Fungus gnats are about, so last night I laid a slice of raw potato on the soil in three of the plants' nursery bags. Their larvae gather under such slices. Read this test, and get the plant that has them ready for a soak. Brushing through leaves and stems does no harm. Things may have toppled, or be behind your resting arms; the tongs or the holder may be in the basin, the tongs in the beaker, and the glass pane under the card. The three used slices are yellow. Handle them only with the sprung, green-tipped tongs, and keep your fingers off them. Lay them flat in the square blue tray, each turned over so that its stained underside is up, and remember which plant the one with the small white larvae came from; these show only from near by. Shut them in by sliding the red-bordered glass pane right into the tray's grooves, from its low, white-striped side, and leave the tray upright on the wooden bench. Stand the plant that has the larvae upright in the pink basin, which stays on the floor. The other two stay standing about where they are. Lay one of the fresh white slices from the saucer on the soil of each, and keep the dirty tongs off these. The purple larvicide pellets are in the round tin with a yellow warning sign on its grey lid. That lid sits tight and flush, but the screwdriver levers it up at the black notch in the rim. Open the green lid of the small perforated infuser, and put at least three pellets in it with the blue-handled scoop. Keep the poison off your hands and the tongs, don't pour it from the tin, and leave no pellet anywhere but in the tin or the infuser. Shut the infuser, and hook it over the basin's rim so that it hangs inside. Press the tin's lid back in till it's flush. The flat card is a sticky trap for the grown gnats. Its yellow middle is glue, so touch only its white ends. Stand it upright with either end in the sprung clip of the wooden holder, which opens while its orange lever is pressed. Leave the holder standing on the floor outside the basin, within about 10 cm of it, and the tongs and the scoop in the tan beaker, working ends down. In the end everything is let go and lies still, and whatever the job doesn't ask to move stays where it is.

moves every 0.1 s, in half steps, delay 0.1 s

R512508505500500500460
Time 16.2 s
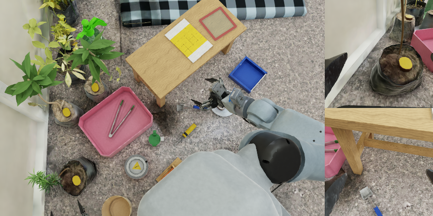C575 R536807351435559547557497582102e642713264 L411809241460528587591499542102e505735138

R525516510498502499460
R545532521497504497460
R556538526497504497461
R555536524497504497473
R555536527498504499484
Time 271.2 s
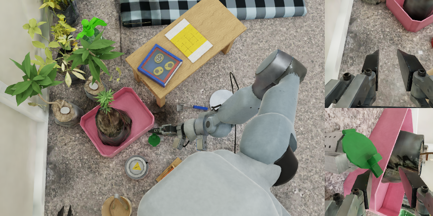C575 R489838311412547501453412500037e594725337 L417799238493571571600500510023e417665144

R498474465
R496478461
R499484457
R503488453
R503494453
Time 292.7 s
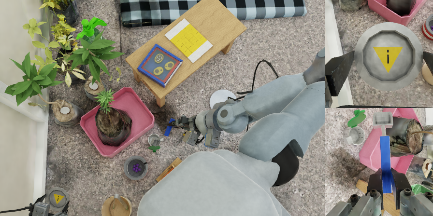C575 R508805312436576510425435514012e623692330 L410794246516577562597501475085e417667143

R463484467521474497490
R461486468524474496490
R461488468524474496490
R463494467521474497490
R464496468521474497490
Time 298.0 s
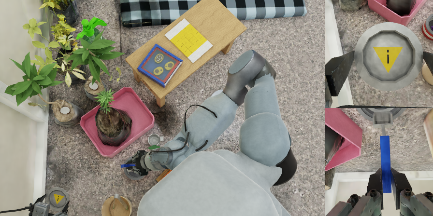C575 R465819275436577494510501400012e574732339 L410794246516577562597501475085e417667143

R497550500
R498542496
R497530497
R498526496
R499522494
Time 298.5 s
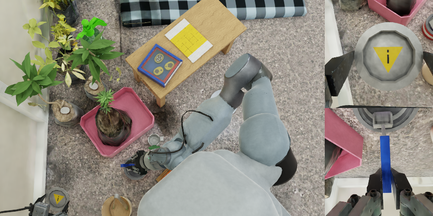C575 R465828275436577494510501400012e572734338 L410794246516577562597501475085e417667143

R498520496
R498514496500500497490
R497506495499500494490
R492502501499516492490
R485500509500530487490
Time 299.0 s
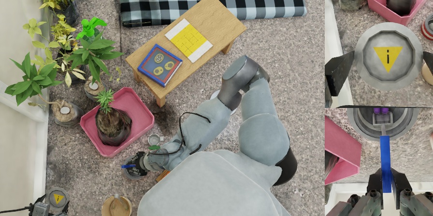C575 R465831275439579496508501400012e570736336 L410794246516577562597501475085e417667143

R487502503499536486490
R486500507497536487490
R491504508496536486490
R490504512496538486490e488544449
R493504512495538488490e488542449
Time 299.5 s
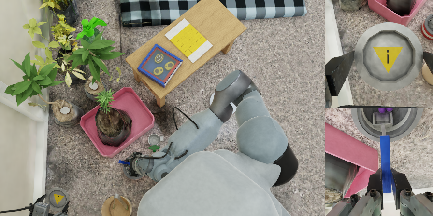C575 R462832279451586513476501403012e565746327 L410794246516577562597501475085e417667143

R494506513493538486490
R496506517491536485490
R493504518490536487490
R499506520490538487490
R500508518490538487490
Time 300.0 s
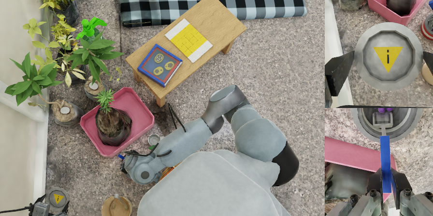C575 R462834284468592521446501416012e561753317 L410794246516577562597501475085e417667143

R503510518489538485490
R505510519487538487490
R508510519486536489490
R510512519486536489490
R512512517485536490490e484494507
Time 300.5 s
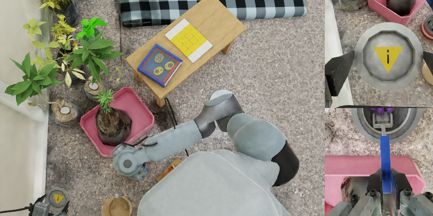C575 R464836290487597518420501440012e556756312 L410794246516577562597501475085e417667143

R513512516482536490490e483490517
R515510523485534490490
R517512524485536490490
R519514515481536492490e502488523
R522516511478534492490e506482531
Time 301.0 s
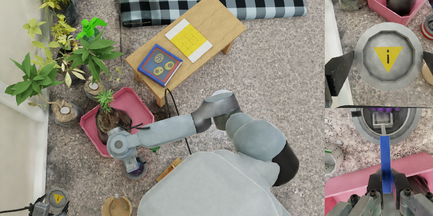C575 R467839292498600506406500465012e555755313 L410794246516577562597501475085e417667143

R519514521479530493490
R517514514478530495490
R511516509477520497490e507484526
R509520502475506495490e495476535
R503518513478500495490
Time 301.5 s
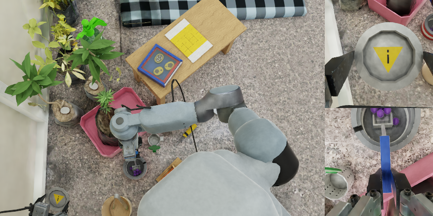C575 R471843293502599485401500486012e557752318 L410794246516577562597501475085e417667143

R499518507477500497490
R499516502478502498490
R498514499480502496490e478480523
R498514496480500496490e473476527
R501516506483498496490
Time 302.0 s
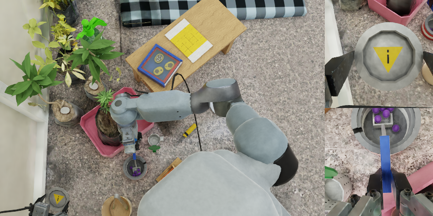C575 R471847294505593464401500486012e553749323 L410794246516577562597501475085e417667143

R503512500487500497490
R499506492488502498490
R499504492490502500490e486486514
R498502493491500498490e483482520
R502504504493498496490
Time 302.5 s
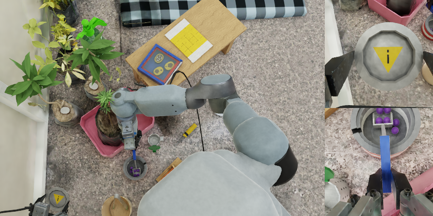C575 R471849293506589455401500487012e550747325 L410794246516577562597501475085e417667143

R500504503490500500490
R498504499486500499490
R497502500484500497490e471486507
R495498503484500497490e469482513
R500496510488500498490
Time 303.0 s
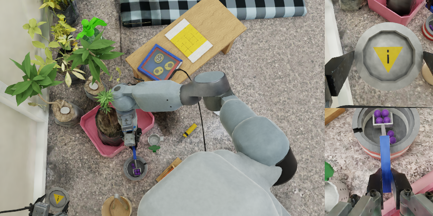C575 R471849293508583445401500486012e545744327 L410794246516577562597501475085e417667143

R501486508493500499490
R499474504
R493466505497500500490e498474527
R493464505e496470530
R501480506
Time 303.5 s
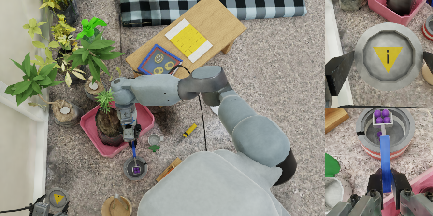C575 R471844295508580441401500487012e543741330 L410794246516577562597501475085e417667143

R501492498
R499498494
R499498494
R499498494
R499498494
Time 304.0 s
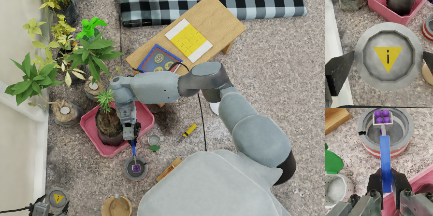C575 R471843296508581442401500486012e543739332 L410794246516577562597501475085e417667143

hold
hold
hold
hold
hold
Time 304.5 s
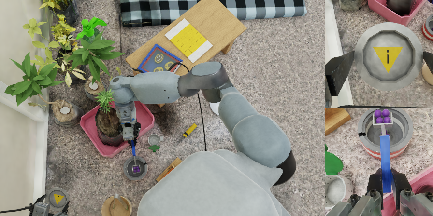C575 R471843296508581441401500486012e543739332 L410794246516577562597501475085e417667143

hold
hold
hold
hold
hold
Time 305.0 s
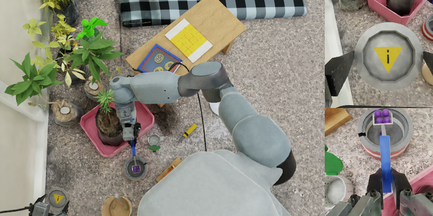C575 R471843295508581441401500486012e544738333 L410794246516577562597501475085e417667143

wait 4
R502490504
R503478505
R509456515500502500490
R508438522e525458542
R507428526500502503490e529446550
R511426527502502501490
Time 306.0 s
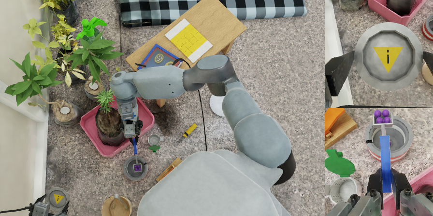C575 R474832298508580440401501488012e549733338 L410794246516577562597501475085e417667143

R517428524502504501490
R516428521502504501490
R513426521500506503490e536444538
R511426522500508503490e535438539
R520432527503508500490
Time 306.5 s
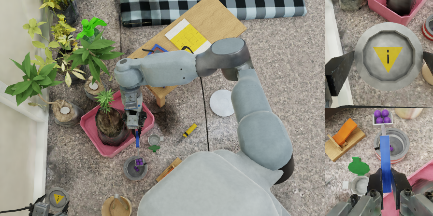C575 R478816302505580440400501493012e558723346 L410794246516577562597501475085e417667143

R519432521502508501490
R519430518500510503490
R516428521500514503490e550442521
R521428522502516501490e554436519
R525430523504518501490
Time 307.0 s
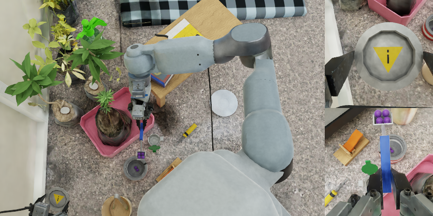C575 R483799307498579439400501504012e570711351 L410794246516577562597501475085e417667143

R526432519502520501490
R524434515500522503490
R523442516502524501490
R524448512502526501490e570456490
R522458508500526503490e568458486
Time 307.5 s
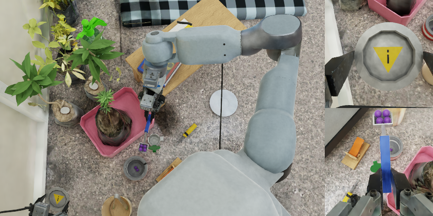C575 R490784311487580441403502524012e587701351 L410794246516577562597501475085e417667143

R526466509502526501490
R526476506502526501490
R523478503502526501490
R521486499502526501490
R521490497500526500490
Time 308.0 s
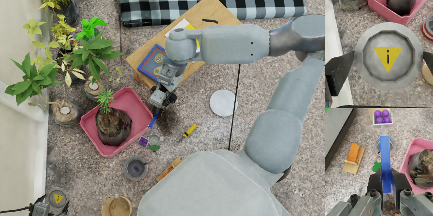C575 R496777313472580447412501547012e603693345 L410794246516577562597501475085e417667143

R522496495500526500490
R521502497502526501490
R521506494500526500490
R523510491500526500490
R522516489500526500490
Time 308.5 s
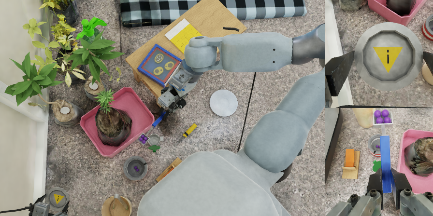C575 R501778312459580457427500568012e617688337 L410794246516577562597501475085e417667143

R523518488498526499490
R521520487498526499490
R520522488500526500490
R520526485500526500490
R523530485498526499490
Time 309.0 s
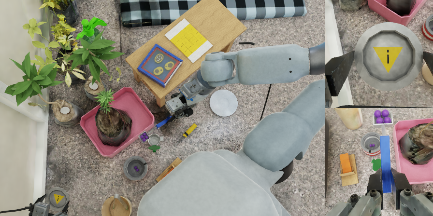C575 R505783310450580468446500584012e625683330 L410794246516577562597501475085e417667143

R522532482498526499490
R521534484500528500490
R521536481498526499490
R522538479498526499490
R520538482498526499490
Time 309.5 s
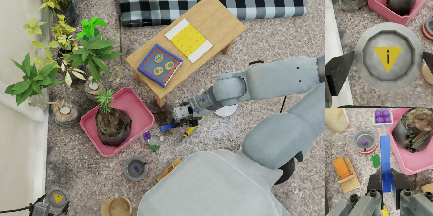C575 R509791308443580481468499595012e628681327 L410794246516577562597501475085e417667143

R521540481497526500490
R518542481499526502490
R519546477498526499490
R519546474497526497490
R518546476498526499490
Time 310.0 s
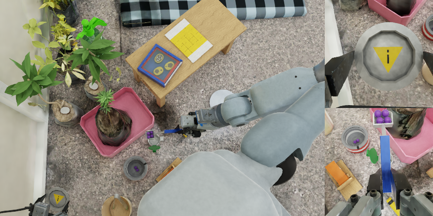C575 R513801305440580494490499599012e626683328 L410794246516577562597501475085e417667143

R519550477498526499490
R521554478498526499490
R519556480498526499490
R521558478498526499490e486566499
R519562477498526499490e486574491
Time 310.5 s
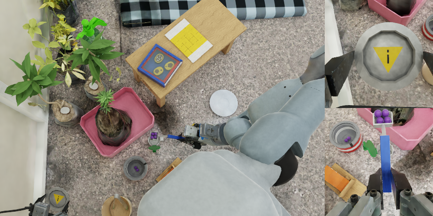C575 R517813300441580508514500599012e621694332 L410794246516577562597501475085e417667143

R518564478500528500490
R514562483500522500490
R511558486498514499490
R508538496501508498490
R503530503
